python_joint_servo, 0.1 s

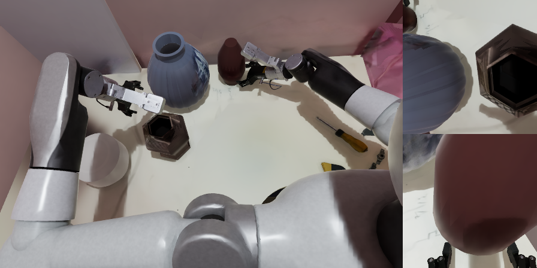R joints 59 -6 -69 -30 26 15 24, 608 143 51, 44 64 -63, 89 -42 19, 69. L joints 50 82 -59 -99 5 -16 -75, 385 494 241, 37 -9 -93, -88 29 -38, 69. Camera 5 206 844, 39 12 -91, 3 -99 -11
right.servo_j([1.035, -0.097, -1.200, -0.516, 0.459, 0.255, 0.426])
right.gripper.move(0.069)
left.servo_j([0.877, 1.425, -1.023, -1.721, 0.085, -0.276, -1.316])
left.gripper.move(0.069)

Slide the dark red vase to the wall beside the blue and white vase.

right.servo_j([1.028, -0.111, -1.194, -0.522, 0.461, 0.264, 0.392])
